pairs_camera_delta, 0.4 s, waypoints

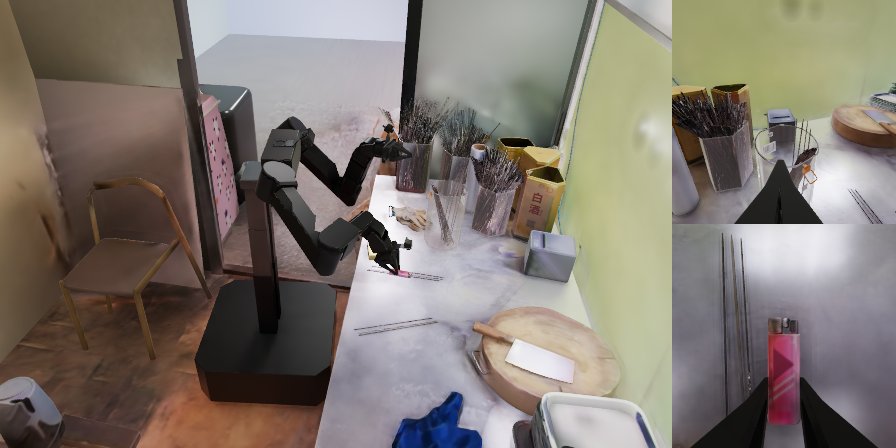R 216 165 1816, 47 80 36, -30 54 -79, 24. L 278 -262 1921, 88 26 -39, -47 50 -73, 0. Base. Camera 1214, 0 -83 -56

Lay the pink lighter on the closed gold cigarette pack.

R: position x=+2 y=-21 z=-14 rotation rx=-0.1 ry=+0.2 rz=-1.0 grip=-24 | base forward=+0 left=+0 turn_left=+0.0
